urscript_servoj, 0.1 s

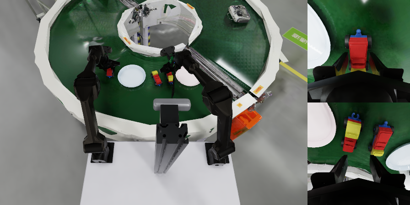R joints 27 121 -103 1 52 -1, 465 -51 112, 39 20 -90, -47 88 0, 42. L joints 2 132 -109 -3 59 3, 517 323 28, 25 -1 -97, -4 100 -2, 44. Camera -191 30 936, 47 0 -88, 3 -100 1
servoj([0.4762, 2.1072, -1.7922, 0.0250, 0.9002, -0.0108]) # right
rq_move(130) # right
servoj([0.0425, 2.2962, -1.9097, -0.0491, 1.0353, 0.0575]) # left
rq_move(124) # left

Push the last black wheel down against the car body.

rq_move(129) # right
servoj([0.0433, 2.2924, -1.9145, -0.0500, 1.0395, 0.0577]) # left
rq_move(119) # left
